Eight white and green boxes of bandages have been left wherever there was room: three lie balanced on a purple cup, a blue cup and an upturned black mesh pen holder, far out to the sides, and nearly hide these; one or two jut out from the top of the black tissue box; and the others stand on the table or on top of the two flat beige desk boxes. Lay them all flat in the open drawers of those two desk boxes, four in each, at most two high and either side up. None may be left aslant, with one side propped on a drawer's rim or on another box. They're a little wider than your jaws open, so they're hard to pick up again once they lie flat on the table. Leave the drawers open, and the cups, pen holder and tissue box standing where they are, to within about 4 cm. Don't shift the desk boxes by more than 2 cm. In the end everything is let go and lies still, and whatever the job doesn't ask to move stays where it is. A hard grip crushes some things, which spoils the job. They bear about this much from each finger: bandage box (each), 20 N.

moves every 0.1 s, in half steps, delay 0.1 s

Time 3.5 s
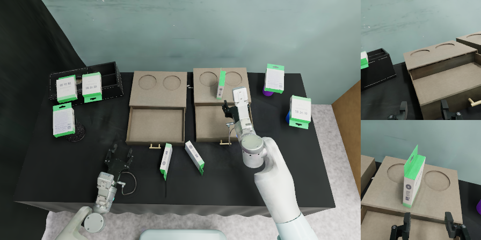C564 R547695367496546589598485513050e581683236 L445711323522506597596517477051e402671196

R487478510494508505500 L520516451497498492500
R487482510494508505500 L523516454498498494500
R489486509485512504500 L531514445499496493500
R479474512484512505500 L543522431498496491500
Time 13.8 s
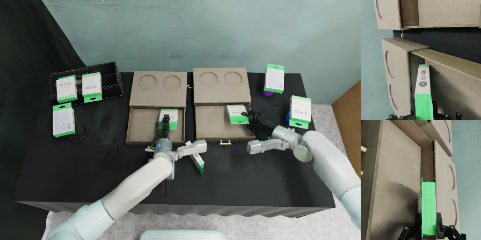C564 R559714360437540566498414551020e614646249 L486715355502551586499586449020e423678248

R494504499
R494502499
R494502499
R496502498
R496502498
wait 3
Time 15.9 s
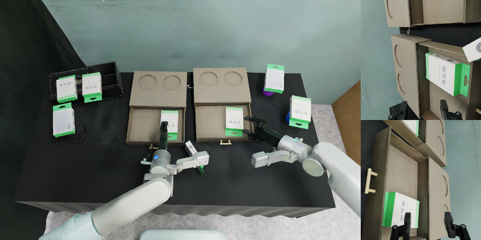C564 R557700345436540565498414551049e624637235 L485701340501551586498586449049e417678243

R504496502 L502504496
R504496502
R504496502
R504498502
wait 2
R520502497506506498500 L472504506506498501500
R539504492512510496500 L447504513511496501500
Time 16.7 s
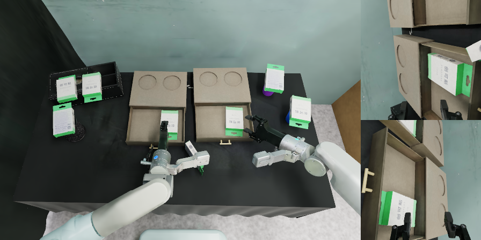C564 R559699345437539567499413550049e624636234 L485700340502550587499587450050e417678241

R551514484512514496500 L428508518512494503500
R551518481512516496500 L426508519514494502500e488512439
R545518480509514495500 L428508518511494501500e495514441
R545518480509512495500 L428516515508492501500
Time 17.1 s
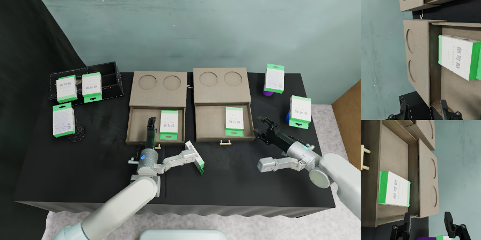C564 R569699344445534577501409541049e626634229 L472700344499541591499591459050e413679233

R549516482512514496500 L426510519514492502500
R547518482511514494500 L429510517512492503500
R545518480511512494500 L429512517510494503500
R548516480512514496500 L428506521512494503500
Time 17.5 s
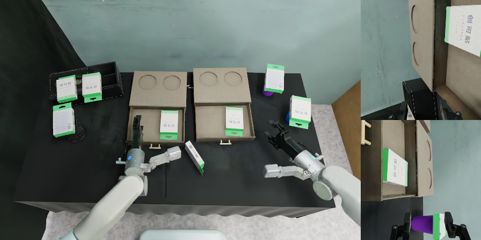C564 R578701342453528584502406533049e627633225 L460701347494533594500594467050e411680226

R547520482510514497500 L428506518512492503500
R547520482509514495500 L431510518512494503500
R551518484511514494500 L428508521514494502500
R548516483512512496500 L429508520511494501500
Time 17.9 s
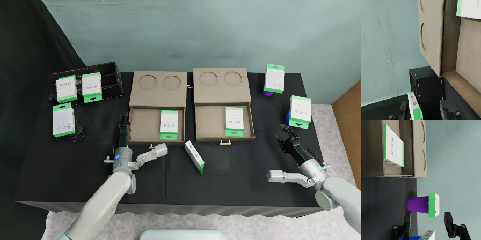C564 R589702339464520591503403522049e628633223 L446702352490522597500598478050e409679222

R548518483510514497500 L429508520511494501500
R546520484509514495500 L426506522514492502500
R542518485509512495500 L430508521512492503500
R543518487512514496500 L434508523512494503500
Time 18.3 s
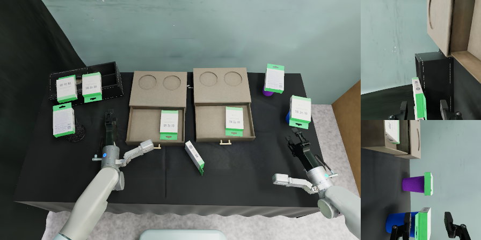C564 R598703337473513596502401514049e628634222 L433703356487513598500599487050e408679220

R544518488512514496500 L434504526514494502500
R536520487509512498500 L437500526511494501500
R524514492504508499500 L460490521508496501500
R516514498502504499500 L470488523507498499500
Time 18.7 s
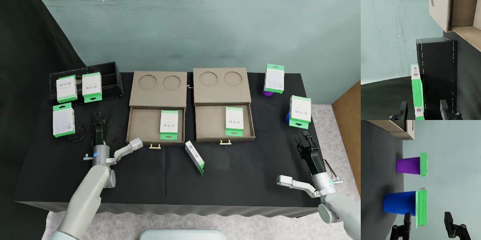C564 R608705335484505599500400505049e627637223 L421706359483506598499600494050e409679221

R518508504503504498500 L474488528507498499500
R516508505 L472486529506498501500
R512508506503502500500 L481486525
R509506505 L483484521
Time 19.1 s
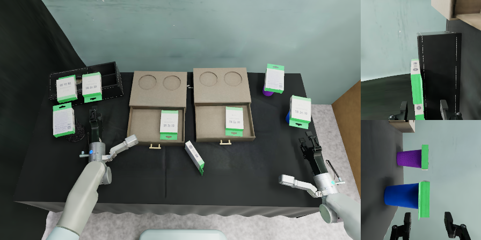C564 R612706335486503599499400503049e626639224 L416706362482503598498600496050e410679224

R505506504503502500500 L483486518506498501500
R507504502 L483484518506498501500
R507506502 L486488518
R507504502502502499500 L488484520
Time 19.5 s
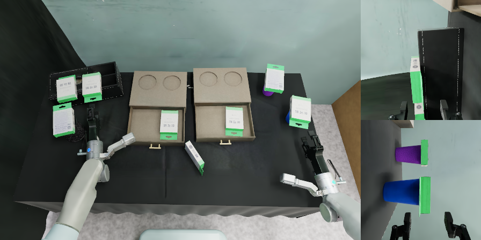C564 R614707336488501599499400501049e626640225 L413706364481502598498600497050e410679226

R504502502 L489484516
R498504501 L494484512
L496486511
R496502501 L497486510
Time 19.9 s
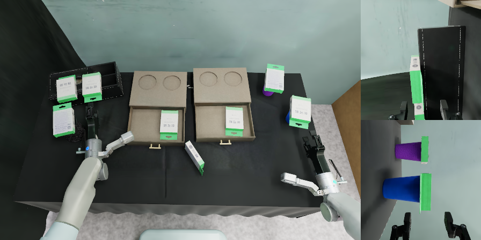C564 R616707337489501599498400501049e625641225 L411706366481502598498600497050e410679227

R494502499 L499484508
R494502499 L499484508
L499484508
L499488506
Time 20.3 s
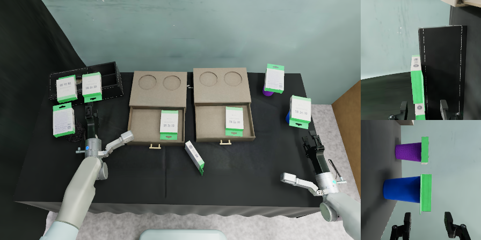C564 R616707337489501599498400500049e625641225 L411706366481502598498600498050e410679227

L500494503
L498496501
hold
hold
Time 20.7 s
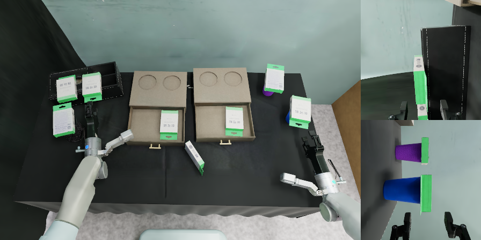C564 R615707337489501599498400500049e625642226 L411705367481501598498600499050e410679229

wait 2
R498500530500500503500 L495498529502500499500
R493500559498500504500 L490498559503498498500
R491494573500500503495 L490496569503498498495
R491494570500500500495 L491498567502500499495
R496496554502500499490 L492500552500500500490
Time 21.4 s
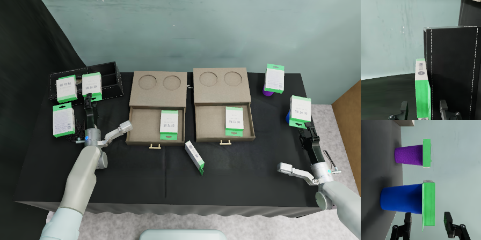C564 R614708347489502599500400502047e623645230 L409704377481499598500600501047e414678237

R495494539503500500490 L495500536500500500490
R498496520500500500490 L502500519498500501490
R499494511500500500490 L502500509498500501490
R501494504500500500490 L502500503500500500490
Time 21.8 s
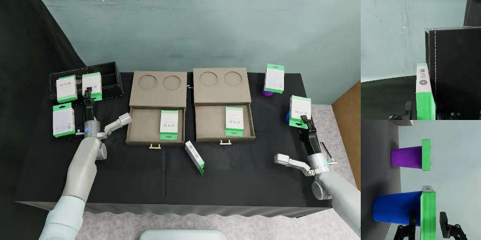C564 R613708354489501599500400502033e620647234 L408703384480499598499600501034e416676244

R502494503500500500490 L503500500500500500490
R502494503500500500490 L503500500500500500490
R504494502500500500490 L503500500500500500490
R504486502500500500490 L500492500497500500490
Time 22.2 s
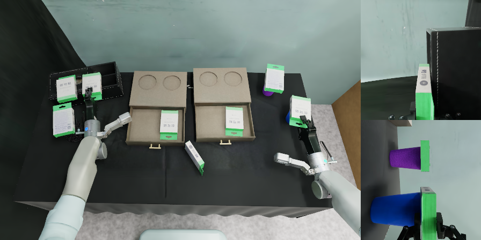C564 R613707354489501599500400501021e621647234 L408703384481499598499600501021e416676245

R504482499499500498490 L500484500497500500490
R500468500500500497495 L503472498500500500495
R497456502502500499495 L507472492500500500495
R488448504500500500495 L515468486498500501495
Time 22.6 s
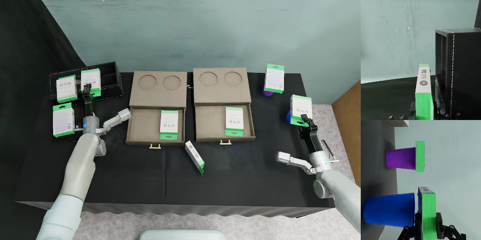C564 R612703354489502599500400502020e622644233 L409696385481499598500600501020e414676244

R484448502500500500505 L519470482497500500505
R491464502 L515486486
R501486502 L504506492
R506496501 L497518492
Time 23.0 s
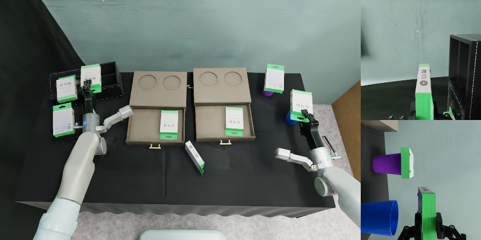C564 R609696355488502599500400502020e624640230 L412689384481498598500600502020e412676242

R504498499 L497518492
R504498499 L497518492
R506498501 L497518492
L499512496
L500506497
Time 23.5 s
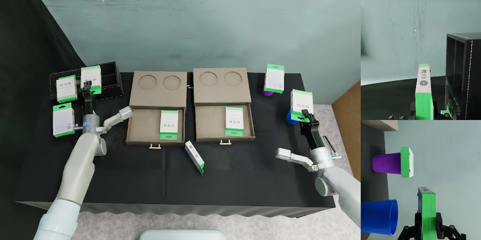C564 R610695355489502599500400502020e624640230 L411691383481499598500600501020e412676241

L500504497
hold
hold
hold
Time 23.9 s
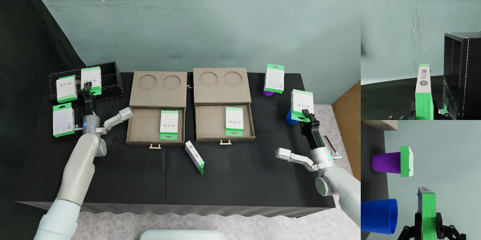C564 R610695355489502599500400502020e624640230 L411691383481500598500600500020e412676241

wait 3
R478502497 L526504488
R457504493 L552508472
R462506494 L548510480
R459508493 L547510479
R451508492 L554506471498500501500
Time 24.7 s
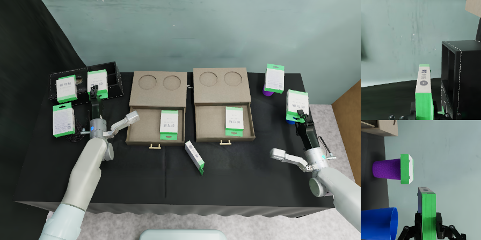C564 R605695354489501599500400501020e624640230 L418692379480499598500600500020e414678238

R437510491497496502500 L574512465496504498500
R458508492 L550508476
R458504492493496501500 L548504478493504498500
R448504492487494500500 L556502471487504500500
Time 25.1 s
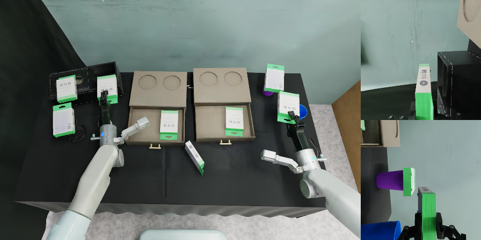C564 R596696353488503599501400504020e624640230 L428694374481502598500600498020e415680234

R441496493488492501500 L573498466486508498500
R465494494493496501500 L546498477492506499500
R464496495491496502500 L546498477492506499500
R454500496488494501500 L556502471486506498500
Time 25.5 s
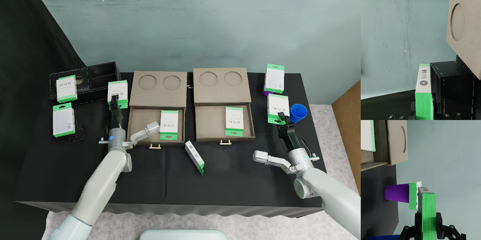C564 R587696352485511598501401512020e625639230 L439694368485511598500599489020e414680232

R444496496487492503500 L574498468486510498500
R465496497491494502500 L547498479492506499500
R463496498491494502500 L545498480492506499500
R453502498486494501500 L557502476488506497500
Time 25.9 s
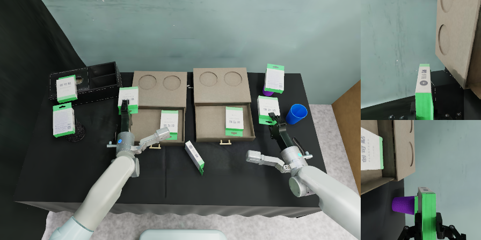C564 R579696351480519596502402520020e625637230 L449695363489520597501598480020e413680232

R443496499487492503500 L572496472488508497500
R460492501494494502500 L549488488493506498500e499494518
R460498503492496503500 L551488491493506498500e500494523
R451506502487494503500 L559494485489506499500
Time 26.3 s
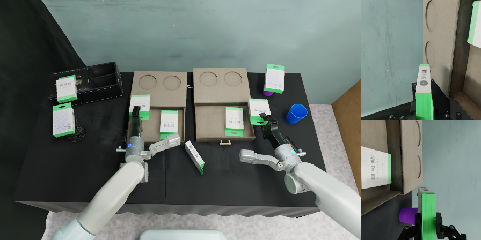C564 R571697351477528593501404529020e625637232 L460697357493530595501595470020e414680233

R438502505487492503500 L575492480488510497500
R461498505493494501500 L551488491493508498500
R463506508492494503500 L549494495493506498500
R459522512487494503500 L559506492489506499500
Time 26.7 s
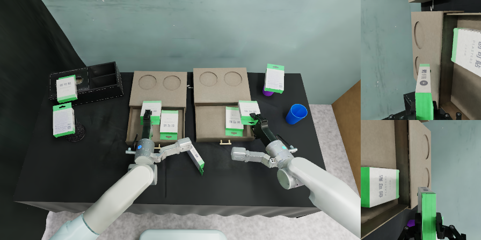C564 R562699351473535590501407537020e624638235 L471699353497539592501592461020e416679237

R453522514487492503500 L568508490489508499500e538510516
R466512511492494503500e487518515 L546500497493506498500e532510508
R483516511e490520510 L529512505
R490524510497498500500 L516526511497502500500
